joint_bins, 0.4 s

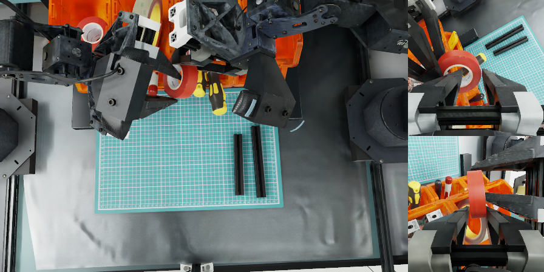R joints -6 -6 -4 6 58 -97, 30 -8 371, -1 68 -73, 0 73 68, 19. L joints -1 -8 2 2 53 28, -3 16 354, 0 -70 -71, -87 35 -35, 26. Camera -158 -29 810, 18 0 -98, -4 -100 -1

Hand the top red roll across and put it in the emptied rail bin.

128 128 129 128 127 128 0 128 124 127 128 133 128 145
